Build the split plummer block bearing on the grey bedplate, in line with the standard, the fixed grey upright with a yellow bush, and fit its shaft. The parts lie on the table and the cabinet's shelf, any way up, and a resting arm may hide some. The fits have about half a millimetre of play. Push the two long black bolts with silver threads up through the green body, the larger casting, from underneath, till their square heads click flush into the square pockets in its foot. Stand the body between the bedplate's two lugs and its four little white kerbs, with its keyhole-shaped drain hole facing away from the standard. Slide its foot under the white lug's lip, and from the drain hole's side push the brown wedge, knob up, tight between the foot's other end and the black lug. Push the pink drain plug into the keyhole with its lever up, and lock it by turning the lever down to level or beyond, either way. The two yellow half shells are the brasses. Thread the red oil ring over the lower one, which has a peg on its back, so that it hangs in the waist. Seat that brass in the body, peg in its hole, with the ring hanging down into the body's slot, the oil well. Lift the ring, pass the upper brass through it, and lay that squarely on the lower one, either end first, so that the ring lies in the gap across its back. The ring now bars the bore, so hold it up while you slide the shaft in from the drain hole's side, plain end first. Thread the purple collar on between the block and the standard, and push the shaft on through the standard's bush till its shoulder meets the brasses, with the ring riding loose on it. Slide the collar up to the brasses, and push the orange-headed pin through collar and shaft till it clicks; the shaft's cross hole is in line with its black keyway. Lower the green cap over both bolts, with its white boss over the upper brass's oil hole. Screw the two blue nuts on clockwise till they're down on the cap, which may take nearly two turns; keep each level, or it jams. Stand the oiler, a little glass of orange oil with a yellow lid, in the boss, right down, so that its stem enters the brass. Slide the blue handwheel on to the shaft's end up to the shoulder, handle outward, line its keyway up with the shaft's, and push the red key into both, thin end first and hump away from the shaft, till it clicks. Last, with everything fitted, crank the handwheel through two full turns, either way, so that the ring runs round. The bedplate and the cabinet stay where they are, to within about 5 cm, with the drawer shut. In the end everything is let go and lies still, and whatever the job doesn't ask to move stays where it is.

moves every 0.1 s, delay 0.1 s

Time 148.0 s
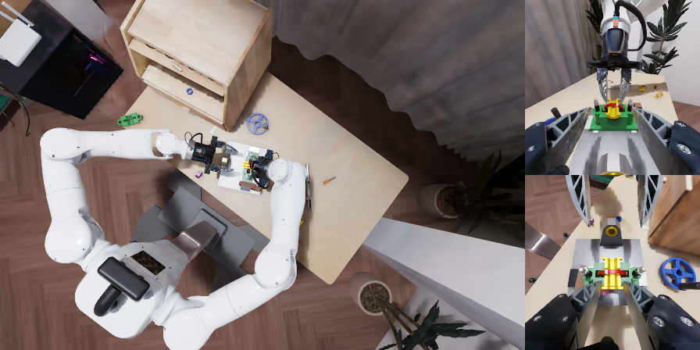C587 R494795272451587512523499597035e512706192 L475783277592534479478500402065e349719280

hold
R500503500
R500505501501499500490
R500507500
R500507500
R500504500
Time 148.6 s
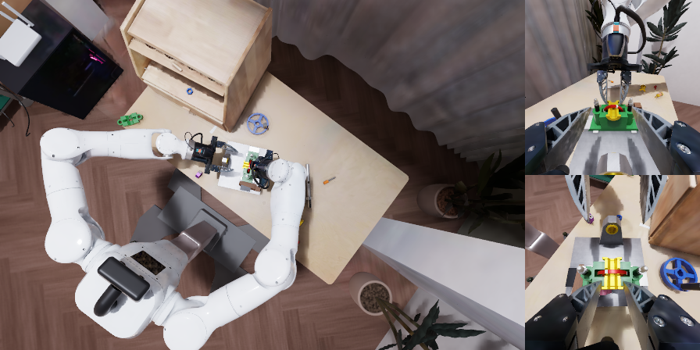C587 R494797272451586512522499597035e512707192 L475783277592534479478500402065e349719280

hold
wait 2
R500501500500500500514
R500500500500500500507
R500500500500500500505
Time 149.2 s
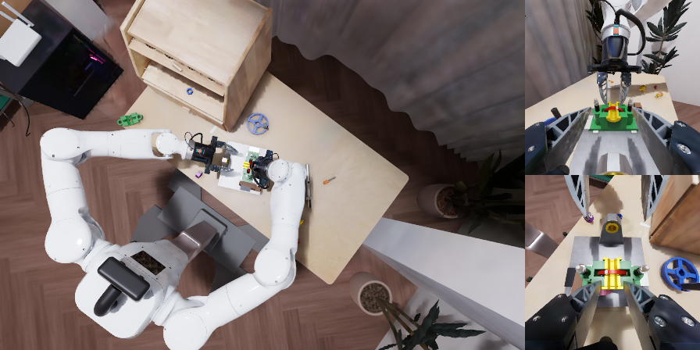C587 R494797272451586512522499598042e511708193 L475783277592534479478500402065e349719280

hold
hold
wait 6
R504493499 L486499502501501503500
R508486498 L471497505502503506500
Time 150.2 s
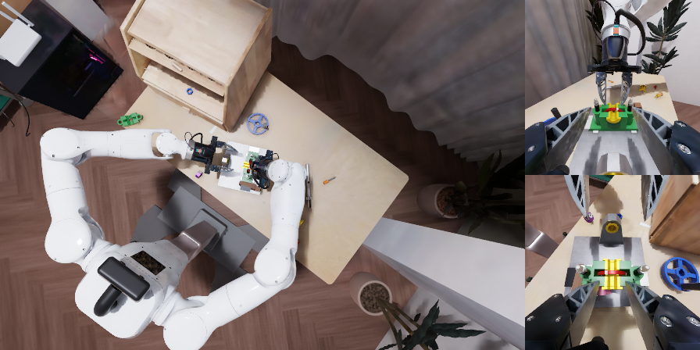C587 R494797272451586512522499598042e512707192 L472783277591536478477500403065e346718279

R511482498 L467496507502503507500
R505487492502497500500 L467497506503504507500
R499491485504494499500 L466499506503504508500
R497494481504493498500 L465499508503504509500
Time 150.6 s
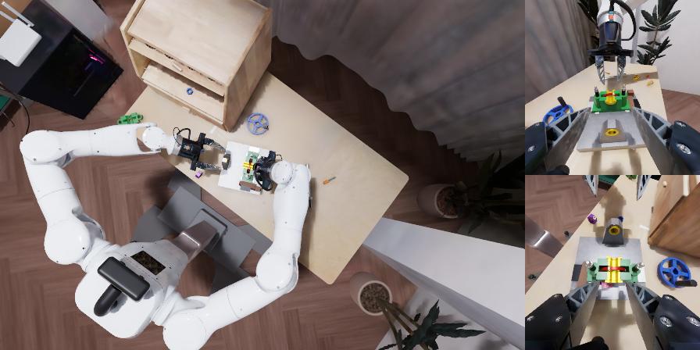C587 R497792269452587512518496598042e513704189 L458782279585547475471501404065e338713276

R498496488502496499500 L479499504502503505500
R494499486503494499500 L480499505502502505500
R491501480505491498500 L470500504502504508500
R489502475505490498500 L465499509503504508500
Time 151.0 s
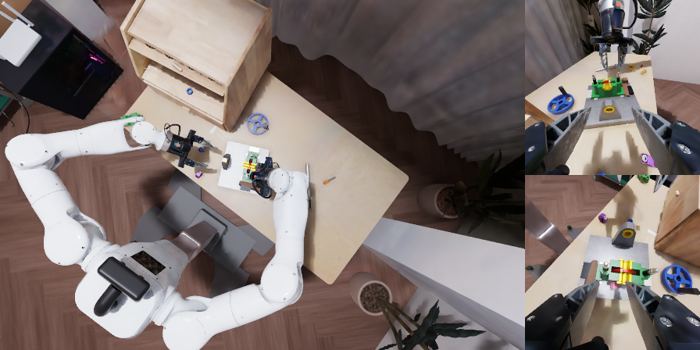C587 R494791261453587512505489599042e517701181 L444782282577557471465501407065e331710273

R493501484503493499500 L480499505502503505500
R491502480504492498500 L495499502
R488503472507488496500
R489502476505490498500
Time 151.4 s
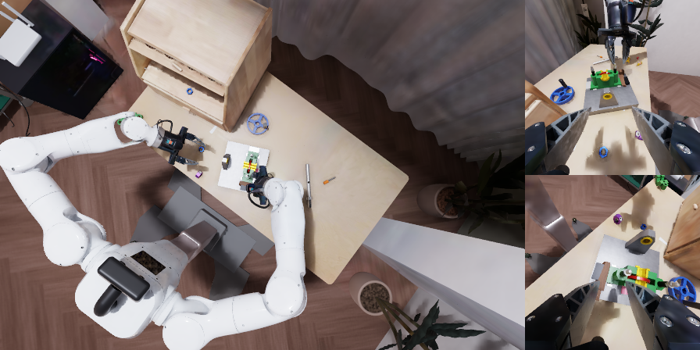C587 R490793252455588512491482598042e519699173 L441782283575560471463501407065e328709271

R489502477505489498500
R489503471507486497500
R491502478504491499500
R492502480505491498500
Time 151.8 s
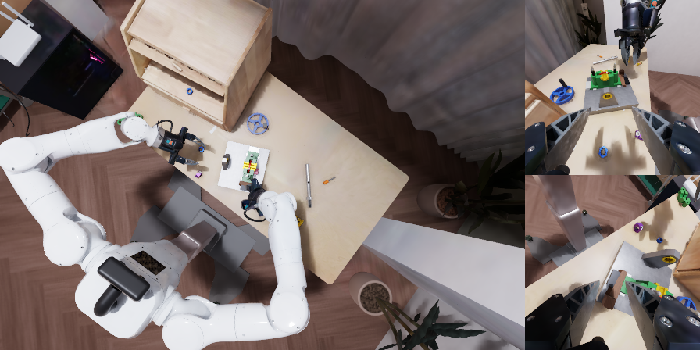C587 R487794243457589512474475593042e521699163 L441782283575560471463501407065e328709271

R493503475508486496500
R492504469508485497500
R493503472508485497500
R495503473508484497500
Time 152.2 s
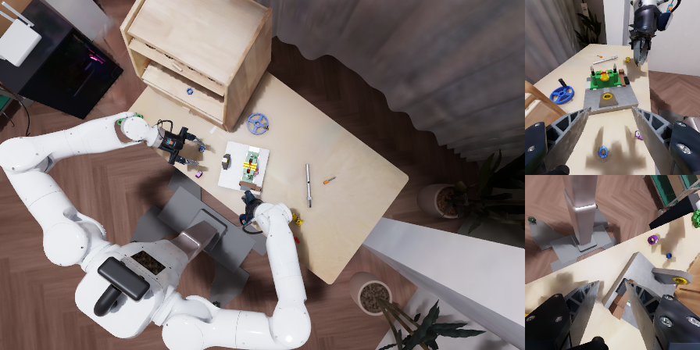C587 R484796232459590514452466581042e522700153 L441782283575560471463501407065e328709271

R497504475508484497500
R500504477508485497500
R502504478509485497500
R504504480509485497500
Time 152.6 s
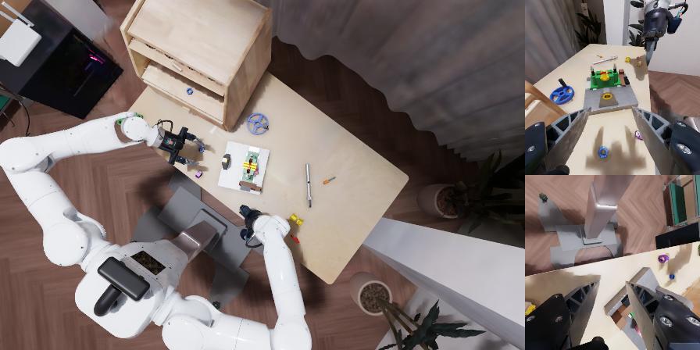C587 R485798224461591516434461564042e521702143 L441782283575560471463501407065e328709271

R504505481508485497500
R506505482508485496500
R508504483508485496500
R510503485508485497500
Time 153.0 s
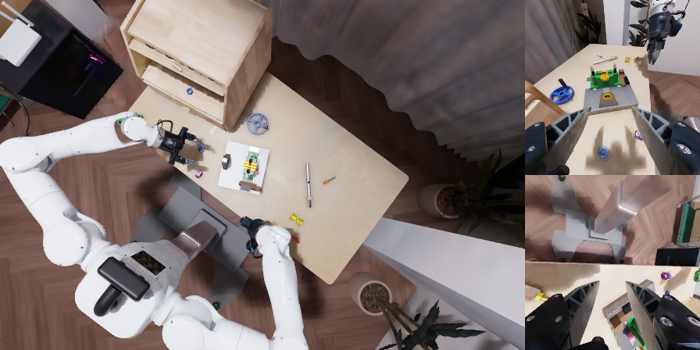C587 R488800216463591517419459541042e519705133 L441782283575560471463501407065e328709271

R511504486508485497500
R514505487508486497500
R515504488508486497500
R517504489508486496500
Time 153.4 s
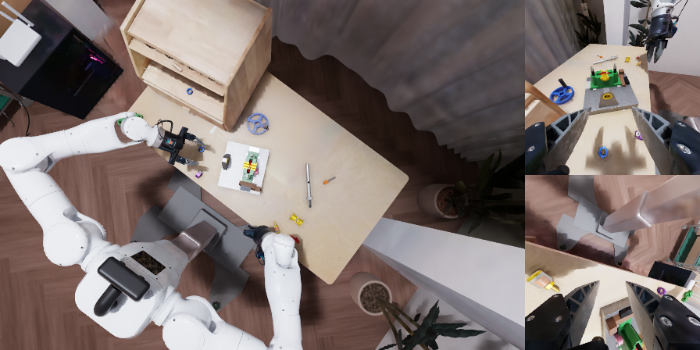C587 R494802210463591520409460512042e516708125 L441782283575560471463501407065e328709271

R518505490509485496500
R521505491509485496500
R523505492508486496500
R526504495508486496500e501496502
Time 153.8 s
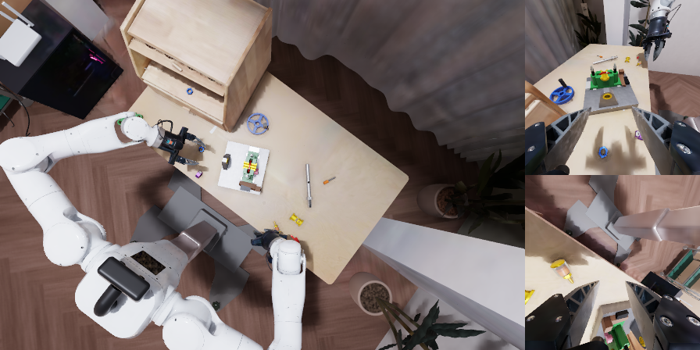C587 R501803207463590523407465487042e515708123 L441782283575560471463501407065e328709271

R528505496508486496500
R531505498508485496500
R532505499508485496500
R535505500508485495500
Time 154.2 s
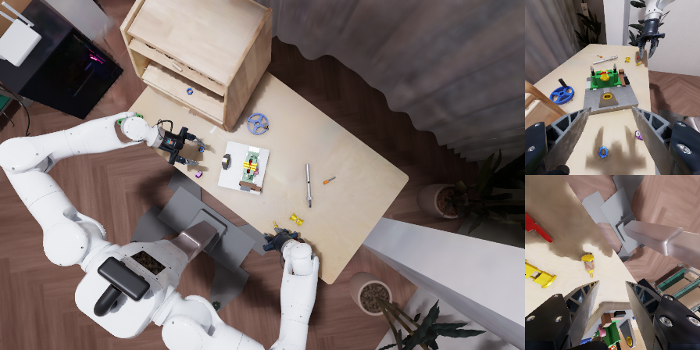C587 R513805207462589526411474462042e517707126 L441782283575560471463501407065e328709271

R536506501508485495500
R537506503507486496500
R537506503506487496500
R526505501504492497500
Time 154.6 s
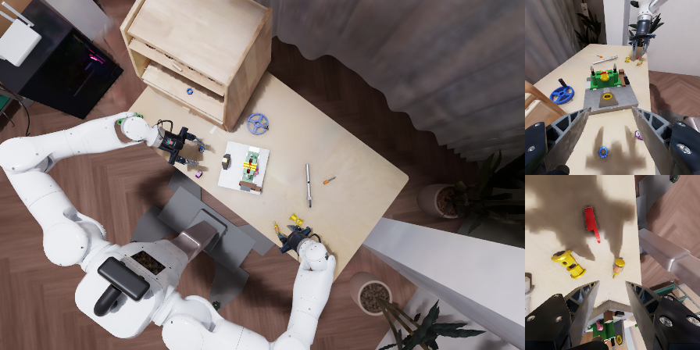C587 R528807208462588528422485439042e520705136 L441782283575560471463501407065e328709271

R524504502504492497500
R526504503505490497500
R527503504505491497500
R515502501503496498500
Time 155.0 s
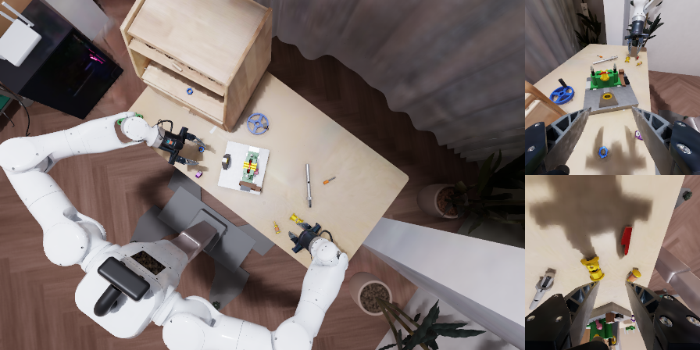C587 R537808209461587529430492429042e521706142 L441782283575560471463501407065e328709271

R512502501502497499500
R513502502503495499500
R514502503502495498500
R510501502502497499500
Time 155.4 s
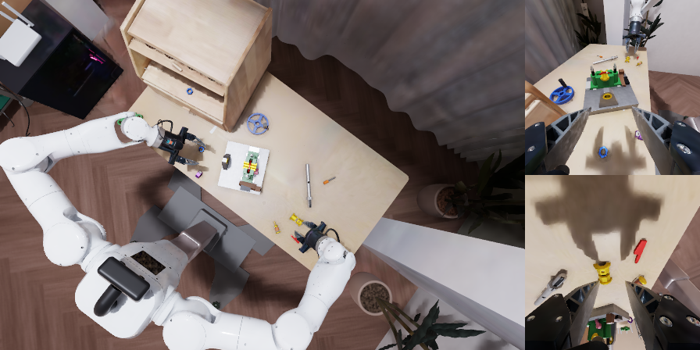C587 R542809210461587530435496424042e522708148 L441782283575560471463501407065e328709271

R508501502502497499500
R508501501502497499500
R508501502
R508501501501498499500
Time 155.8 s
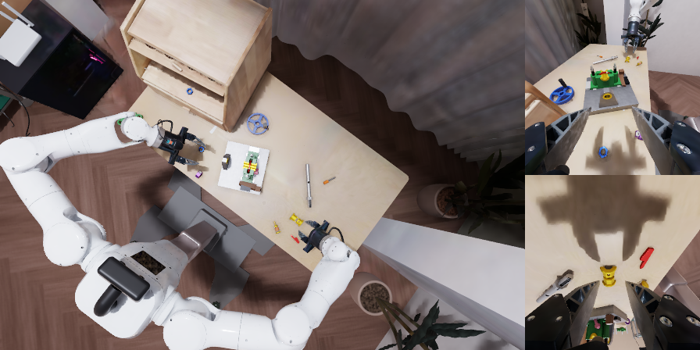C587 R545809210460587530438499422042e522709150 L441782283575560471463501407065e328709271

R506501501501497499500
R503500501
hold
hold
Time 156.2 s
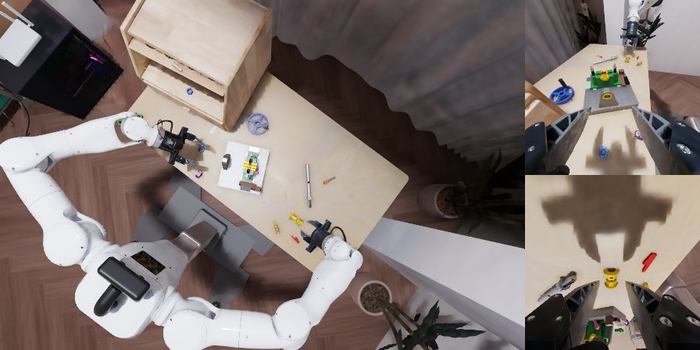C587 R546810210460587530440500420042e522710152 L441782283575560471463501407065e328709271

hold
R496508504
R493515506
R492516506
R494513504
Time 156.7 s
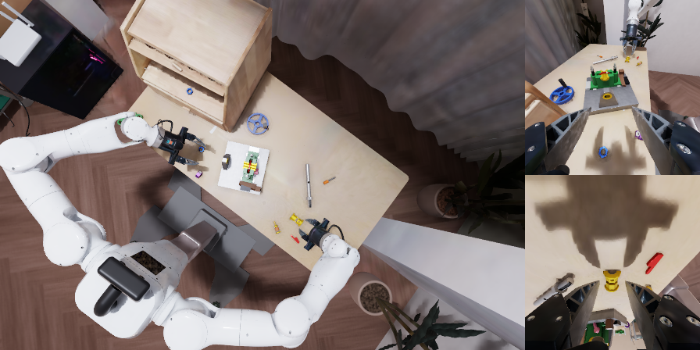C587 R544814212460587530440500420042e522712154 L441782283575560471463501407065e328709271

R495511504
R496509503
R497507503
R497506503
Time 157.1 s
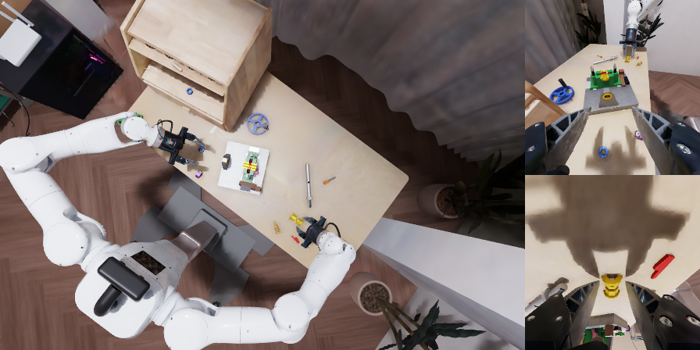C587 R543818213460587530440500420042e522714156 L441782283575560471463501407065e328709271

R497506503
R497506502
R498505502
R499502502
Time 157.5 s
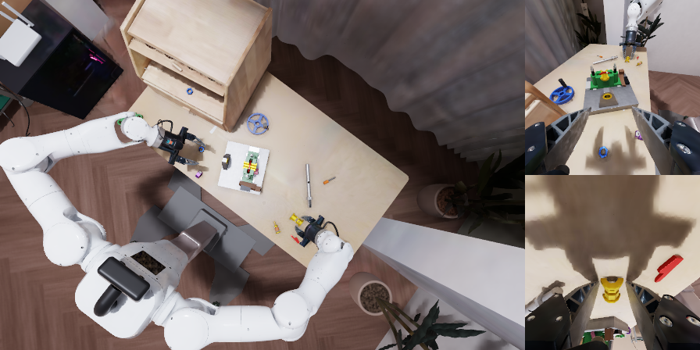C587 R542820214460587529440499420042e522715157 L441782283575560471463501407065e328709271

hold
hold
hold
R500500501501501500460
R500500500500501500460
